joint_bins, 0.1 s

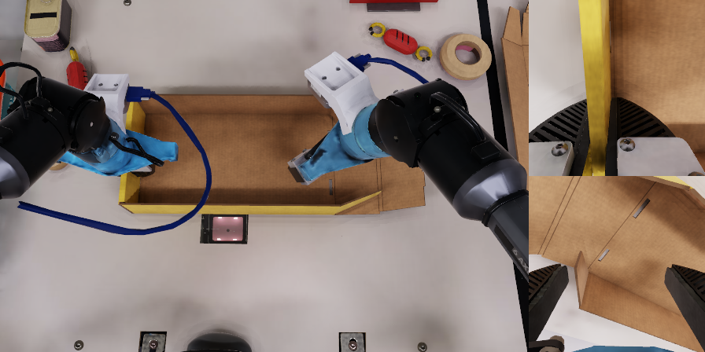R joints 23 96 -67 5 47 -14, 343 -125 222, 26 17 -95, -57 82 -1, 96. L joints -21 102 -66 1 55 -21, 318 172 174, 7 -1 -100, 0 -100 1, 10. Camera 122 -29 834, 27 1 -96, 0 -100 -1

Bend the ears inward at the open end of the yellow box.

131 120 138 128 127 130 255 128 128 128 128 128 128 0
